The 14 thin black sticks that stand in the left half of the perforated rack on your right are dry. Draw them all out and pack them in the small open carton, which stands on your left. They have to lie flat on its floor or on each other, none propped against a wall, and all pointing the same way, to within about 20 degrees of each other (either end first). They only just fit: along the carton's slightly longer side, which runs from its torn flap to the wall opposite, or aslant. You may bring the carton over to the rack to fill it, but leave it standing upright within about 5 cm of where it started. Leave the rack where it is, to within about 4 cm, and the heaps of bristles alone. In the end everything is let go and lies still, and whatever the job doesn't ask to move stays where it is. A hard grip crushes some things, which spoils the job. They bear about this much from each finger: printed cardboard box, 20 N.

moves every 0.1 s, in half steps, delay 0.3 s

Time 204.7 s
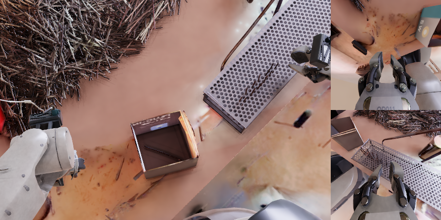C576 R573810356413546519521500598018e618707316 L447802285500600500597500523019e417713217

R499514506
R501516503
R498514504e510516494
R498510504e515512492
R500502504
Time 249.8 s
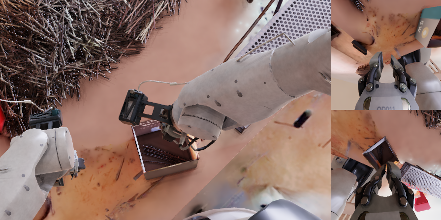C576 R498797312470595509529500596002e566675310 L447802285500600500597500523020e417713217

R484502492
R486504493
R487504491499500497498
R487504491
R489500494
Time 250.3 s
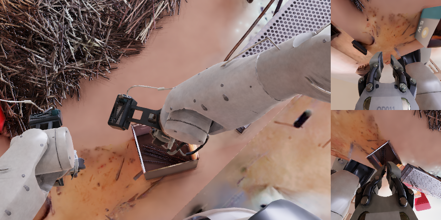C576 R494798310471595509529500596002e562676309 L447802285500600500597500523020e417713217

R496500498
hold
hold
R498530499
R498560499499500497498
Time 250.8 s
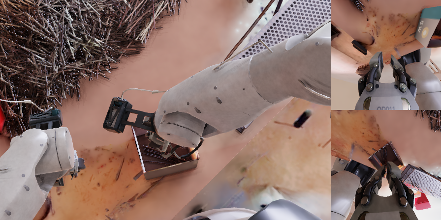C576 R492799309472596509529500596002e559679309 L447802285500600500597500523020e417713217

R504568497
R503566499
R503572499499500497498
R503566499
R502566501
R500570500
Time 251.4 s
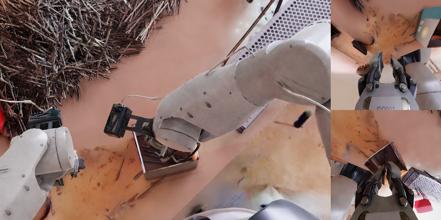C576 R492814309474596508529500596002e554688311 L447802285500600500597500523020e417713217

R504564497
R498556499499500502498
R493556501502500505498e475542491
R490556502503500508498e473540491
R496554498503500508498
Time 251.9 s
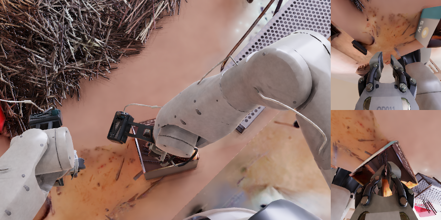C576 R492829309473596508529500596002e548701312 L447802285500600500597500523020e417713217

R504556497501500507498
R502556496503500508498
R501534498503500504514e444508457
R510514498502496496510
R505504503500500500507
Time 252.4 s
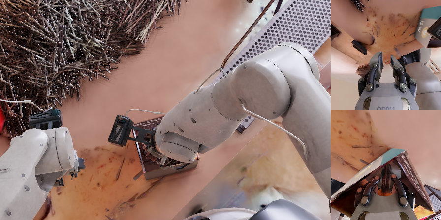C576 R488842310463592511531501595003e544709310 L447802285500600500597500523020e417713217

hold
hold
hold
R504458497
R506416497
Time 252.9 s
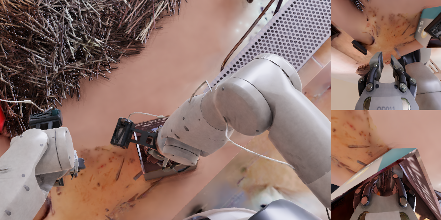C576 R489844310464593511529500596012e538707306 L447802285500600500597500523020e417713217

R505390498
R508386497501500503500
R511384497502500505506e554404504
R514384498503500506506e566408503
R506430497
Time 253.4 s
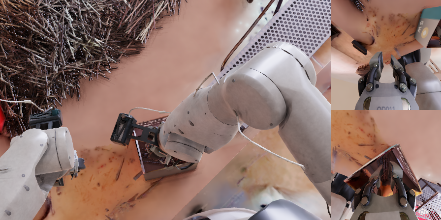C576 R491825309464593511530500596012e542694305 L447802285500600500597500523020e417713217

R499476497
hold
hold
hold
R526492511501498507500
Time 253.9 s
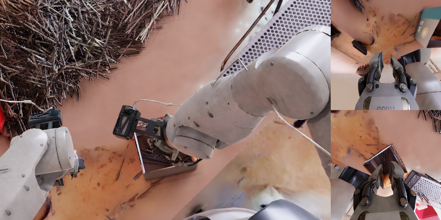C576 R493811309461591512530500595018e551680306 L447802285500600500597500523020e417713217

R552488525503498515500
R567490531505500516500
R568492529503500515500
R570492530503500515500
R569492532504500514500e566502525
R570496530504500514500e569508527
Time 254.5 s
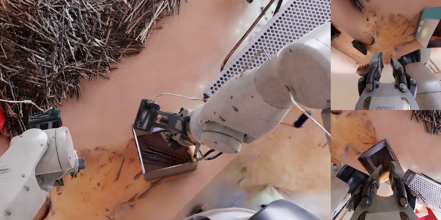C576 R503808313450585514527500596018e560679309 L447802285500600500597500523020e417713217

R569498532505502516500
R568500529503502515500
R571502528503500515500
R572502531503500515500
R572504531502502513500e564522516
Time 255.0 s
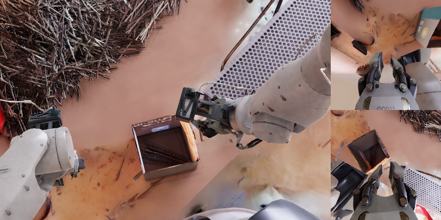C576 R518806321437576516525500597018e575680315 L447802285500600500597500523020e417713217

R571504533504502514500e568524513
R570500534504502518500
R571502533503500515500
R571504533504500514500
R572504535505500516500
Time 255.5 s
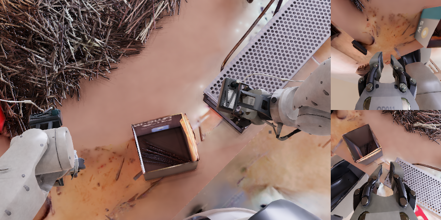C576 R534805328425564518523500597018e590685318 L447802285500600500597500523020e417713217

R571504533503502515500e565534500
R571514533504502514500e566542499
R562516533506500514500
R555518529503500511500
R535514519501500507500
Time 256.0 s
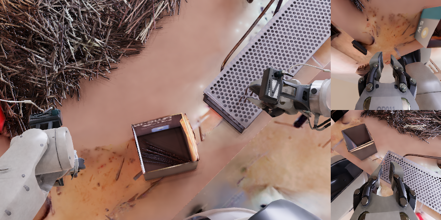C576 R551805335416551519522500598018e602693319 L447802285500600500597500523020e417713217

R515522510
R500528504e522530498
R497526501e525528495
R498520504
R498516504
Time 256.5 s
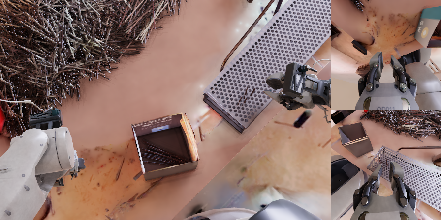C576 R558810338413546519521500598018e609701319 L447802285500600500597500523020e417713217

R499516502
R499516502e519518494
R500516504e524520492
R499512506
R498508504
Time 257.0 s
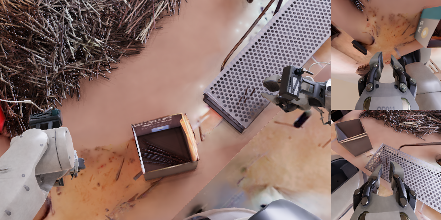C576 R557814339413546519521500598018e612706319 L447802285500600500597500523020e417713217

R500504500
R502502501
hold
hold
R484514505
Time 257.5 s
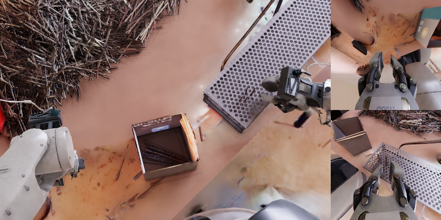C576 R557816339413546519521500598018e614709318 L447802285500600500597500523020e417713217

R467526507
R461524506
R465520506e497526501
R480512503502500501482e505518498
R494502503501500503482
R500500500499500502492
hold
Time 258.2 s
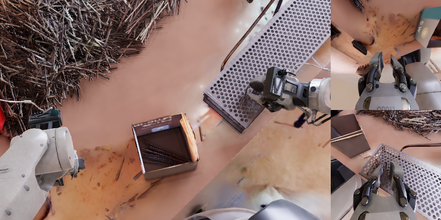C576 R549821341413546519522500598008e613713319 L447802285500600500597500523020e417713217

hold
hold
R500472500
R500446500
R499414502
R500396500e540408467
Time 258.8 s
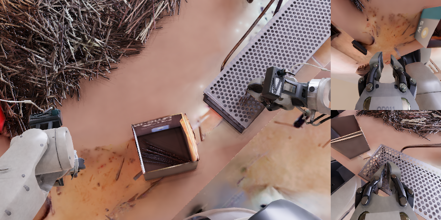C576 R549819341413545519522500598002e614710318 L447802285500600500597500523020e417713217

R499388502e535402460
R498386504
R487394495501502494498
R473404486498502486498
R454448471495500479498
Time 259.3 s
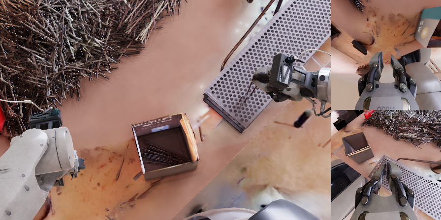C576 R549795341413545519522501598002e618691312 L447802285500600500597500523020e417713217

R442490465495500475498e473454483
R444506461494500477498e480476492
R440504464495500479498
R436510462494500477498
R439512461494498477498
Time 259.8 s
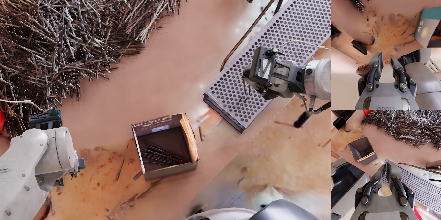C576 R539785335424562519524500597002e610673306 L447802285500600500597500523020e417713217

R440514459492498476498
R437518460493500474498e446498512
R441514462493498478498e451504512
R439512461493498478498
R439516466493500474498
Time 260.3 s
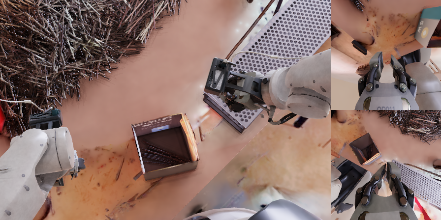C576 R525789328441579517527499596002e597669307 L447802285500600500597500523020e417713217

R439514466493500478498
R438514467494500481498
R437516465494500481498
R436516467496498482498e434524506
R456510477497498489498e459520505
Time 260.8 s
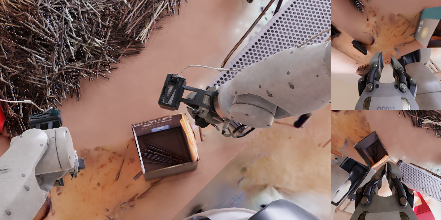C576 R511794319459590512529501596002e581670309 L447802285500600500597500523020e417713217

R461508480498500495498
R466510482498500495498
R467510481498498495498
R473508486
R479506489
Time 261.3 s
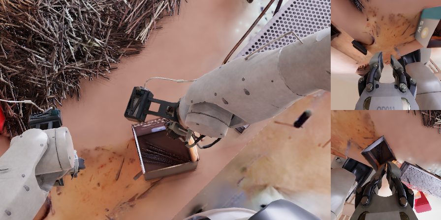C576 R500797313468594509529500596002e568673309 L447802285500600500597500523020e417713217

R485504490499500497498
R489504492
R486504493499500497498
R488504493
R488504493
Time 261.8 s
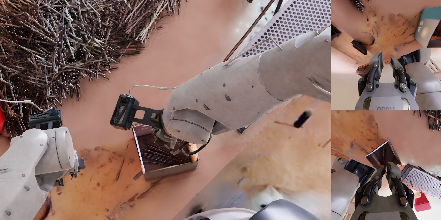C576 R495798310470595509529500596002e562676309 L447802285500600500597500523020e417713217

R491504495
R497502496
hold
hold
hold
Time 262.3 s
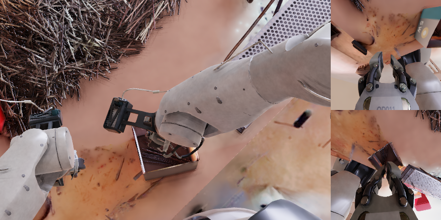C576 R492799309471595508529500596002e559678309 L447802285500600500597500523020e417713217

R501530498499500497498
R501560498
R503566499500500496498
R505566498
R501570498
R505566498499500497498
R503566499
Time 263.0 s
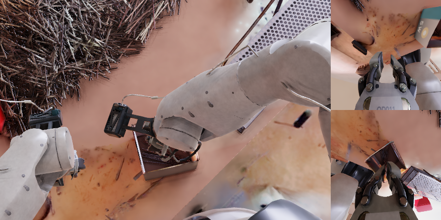C576 R492810308473596508529500596002e554685310 L447802285500600500597500523020e417713217

R500570500499500497498
R503562499
R499556502501498503498
R494556503503498508498
R495556502503500508498e475542491
